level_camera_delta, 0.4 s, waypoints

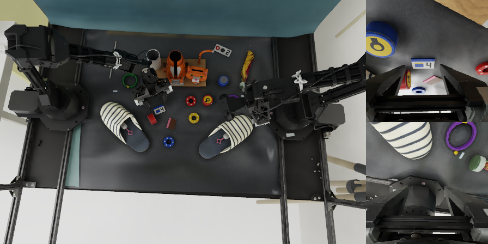R 274 810 248, 26 96 6, -22 0 98, 61. L -98 913 297, 14 94 -32, 91 0 41, 58. Camera 943, 1 97 23, 100 -1 0

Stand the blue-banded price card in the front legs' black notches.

R500500500500500500501 L502519494500500500500
